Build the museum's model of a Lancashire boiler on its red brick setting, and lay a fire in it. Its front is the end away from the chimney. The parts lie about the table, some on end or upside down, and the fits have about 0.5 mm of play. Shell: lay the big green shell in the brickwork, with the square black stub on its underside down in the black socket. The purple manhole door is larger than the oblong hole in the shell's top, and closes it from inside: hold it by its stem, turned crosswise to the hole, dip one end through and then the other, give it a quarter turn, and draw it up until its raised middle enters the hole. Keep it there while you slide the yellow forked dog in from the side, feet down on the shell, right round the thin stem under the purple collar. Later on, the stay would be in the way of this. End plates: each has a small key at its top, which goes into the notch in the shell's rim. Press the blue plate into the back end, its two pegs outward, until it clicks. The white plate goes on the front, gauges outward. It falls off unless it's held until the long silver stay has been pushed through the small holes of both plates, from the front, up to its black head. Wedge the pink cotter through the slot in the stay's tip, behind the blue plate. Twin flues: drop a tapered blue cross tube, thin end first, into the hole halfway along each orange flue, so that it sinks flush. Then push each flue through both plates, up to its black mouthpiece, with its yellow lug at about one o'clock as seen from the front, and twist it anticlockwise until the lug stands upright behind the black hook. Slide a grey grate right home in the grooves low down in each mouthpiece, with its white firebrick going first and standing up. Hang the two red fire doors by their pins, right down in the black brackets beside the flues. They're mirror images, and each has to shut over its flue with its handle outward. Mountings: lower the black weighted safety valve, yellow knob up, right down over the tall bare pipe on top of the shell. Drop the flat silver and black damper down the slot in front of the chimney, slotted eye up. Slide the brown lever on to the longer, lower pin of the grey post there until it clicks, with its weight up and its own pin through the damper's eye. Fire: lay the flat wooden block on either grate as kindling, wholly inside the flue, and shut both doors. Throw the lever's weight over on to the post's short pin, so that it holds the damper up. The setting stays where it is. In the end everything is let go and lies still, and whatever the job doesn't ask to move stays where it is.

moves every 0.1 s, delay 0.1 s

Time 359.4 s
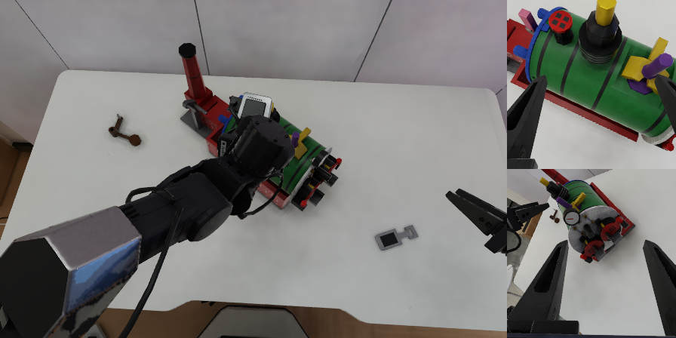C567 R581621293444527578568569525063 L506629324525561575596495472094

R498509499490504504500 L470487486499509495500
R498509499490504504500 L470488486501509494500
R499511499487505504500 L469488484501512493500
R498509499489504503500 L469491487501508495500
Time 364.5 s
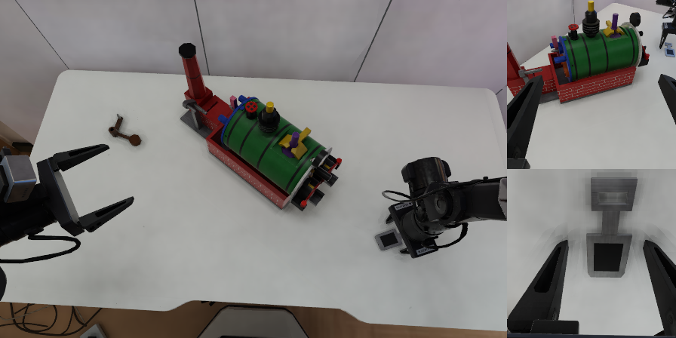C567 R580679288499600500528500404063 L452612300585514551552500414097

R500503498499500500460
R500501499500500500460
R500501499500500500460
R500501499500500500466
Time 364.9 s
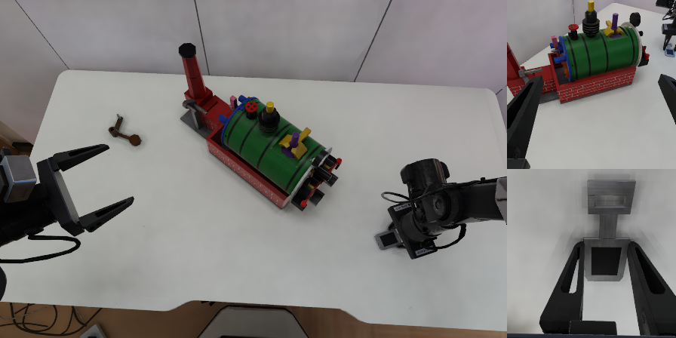C567 R580680288500600500528500404035 L452612300585514551552500414097

R500501499500500500466
R500501499500500500466
hold
hold
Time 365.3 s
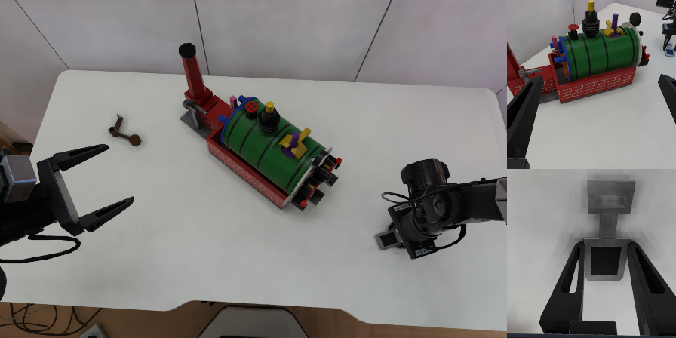C567 R580680288500600500528500404035 L452612300585514551552500414097

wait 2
R497489500500498500490 L509508507493501502460
R495477500501495499490 L517515513485502504460
R486470503505489499490 L523516516483504505460
R478470506509484499490 L523515516484504506460
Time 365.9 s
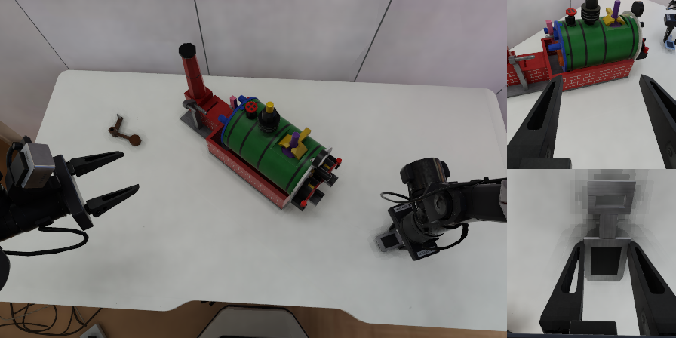C567 R580678286500600498530498405035 L454616303584522550552492415065

R474473504509482498490 L522516516484504507473
R474475502509482498490 L522516516484505508489
R474477502509482499490 L518512513488504507500
R474477502509482499490 L515508510491503505500
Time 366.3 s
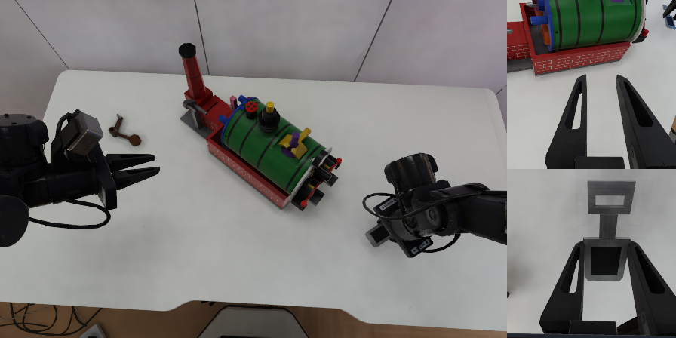C567 R569667289502599512553509416035 L463624309582543537550476417026

R474477503510483499490 L512507507493503505500
R473476503510483499490 L512507508493504505500
R472476503510482499490 L512507507493503505500
R471477503510482499490 L511507508493503505500
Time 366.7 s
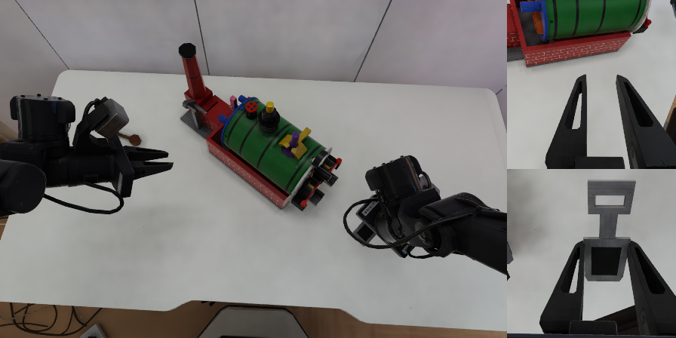C567 R560659290500597524572516433035 L467627312580553529550470418026

R470477505511483500490 L511507507493504505500
R469478506512483500490 L511507508493504505500
R467481506512484500490 L512508507493504506500
R466483506512484500490 L512507507494504506500
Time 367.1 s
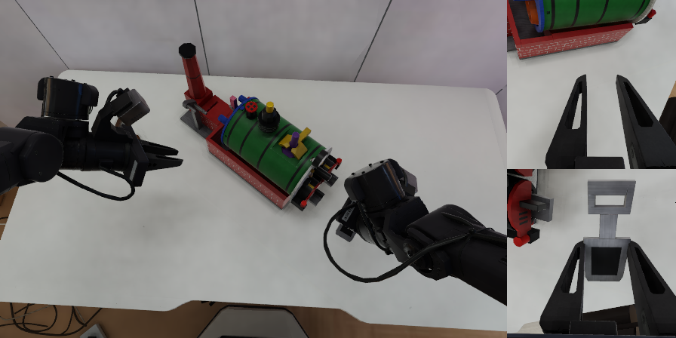C567 R550652291496594535585522451035 L469630315577560521549466420026

R464486508512484500490 L512507507494504506500
R463488509512484501490 L511507507493503506500
R462491509513485501490 L511507507494504505500
R462494509513486501490 L511507507494504505500
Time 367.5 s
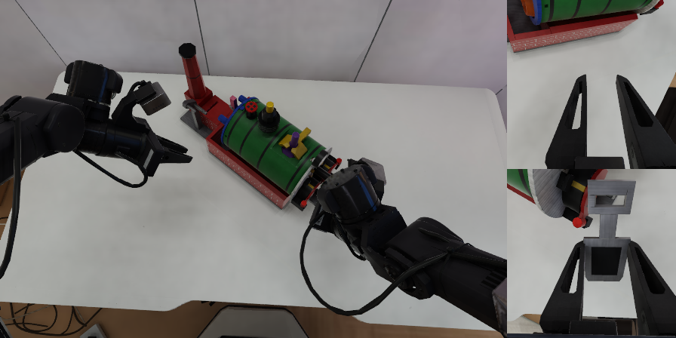C567 R536647294487587548593528475035 L473633317572569512549463421026

R475497505508491501490 L508505504496503504500
R476500505507492501490 L508504504497503503500
R470501508510490500490 L508505504496503504500
R473502506508491500490 L508504504497503503500
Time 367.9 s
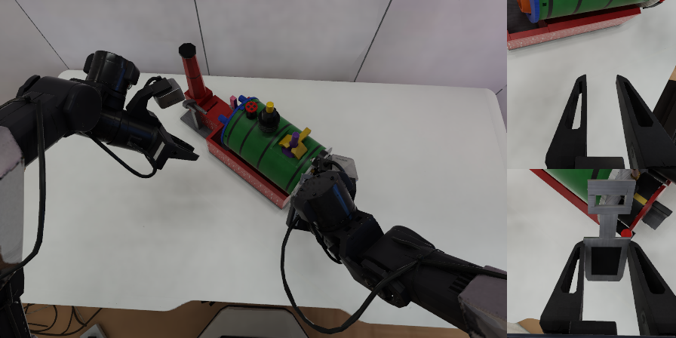C567 R523645299477578559595531495035 L476636319567574504549460422026

R473503506508492501490 L506503502498502502500
R468502510511492502490 L503500500
R469503508510492502490 L502498499
R470506508509493501490 L502499499
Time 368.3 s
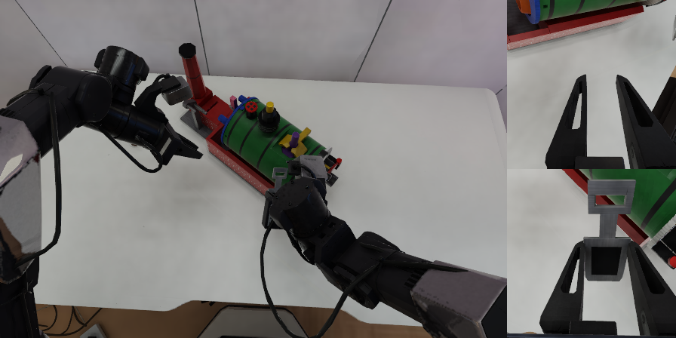C567 R513646302470570565594532508035 L477637320566575501549459423026

R468505511511493502490 L502499499
R466506510511493502490 L502499499
R467508510510494502490
R467508511510495502490
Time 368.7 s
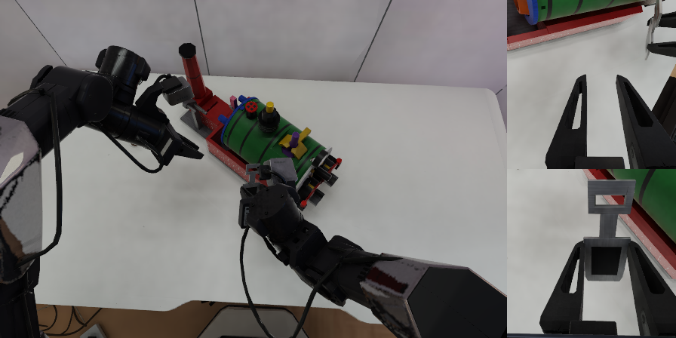C567 R500649307462558571592532523035 L477637320566575501548459422026

R470507510509495502490
R477505507507496502490
R482503507506497502490
R485502506505498501490
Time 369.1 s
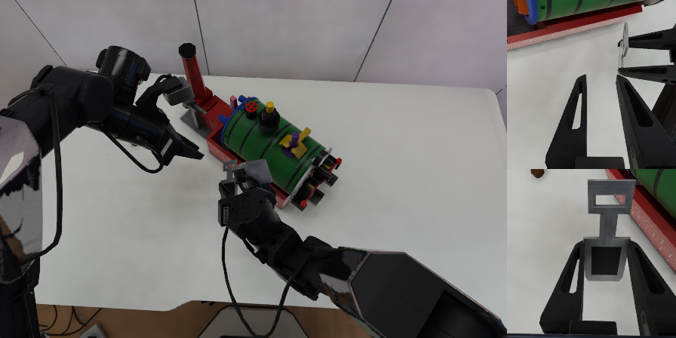C567 R490652311456550575590531532035 L477637320566576501548459422026

R486502505505499501490
R488502504504499501490
R490501503503498501490
R492500503503498501490
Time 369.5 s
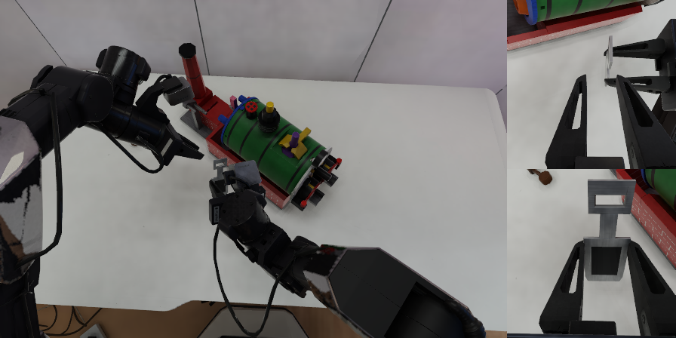C567 R486653312455545577589530534035 L477637320566576501548459422026

R492499503503499501490
R491500503503499501490
R491499503503499500490
R495499502
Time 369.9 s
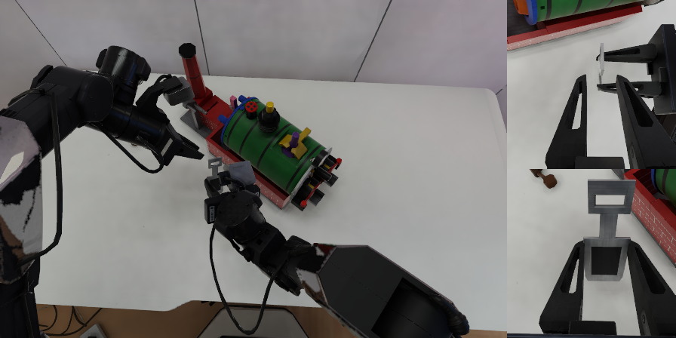C567 R483654314453542578588530537035 L477637320566576501548459422026

R498498501
R499497500
R499497501
R499497501
R499497500
R499498500
